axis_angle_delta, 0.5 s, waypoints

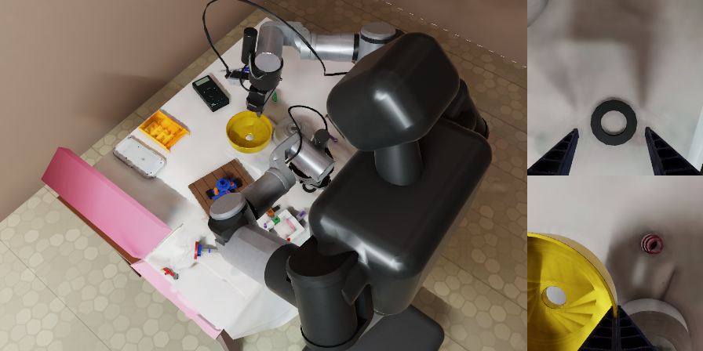R 487 -221 110, 16 9 -98, 22 -97 -6, 3. L 245 -161 27, 8 -32 -94, -97 -24 0, 62. Camera -42 415 1153, 32 -39 -86, -78 -62 -1

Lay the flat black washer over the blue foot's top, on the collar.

right position: 0.0 0.0 0.0; rotation: 0.36 0.26 0.90 0.5; gripper: 0.0
left position: -0.3 0.0 -1.2; rotation: 0.72 0.37 -0.59 0.2; gripper: 6.4
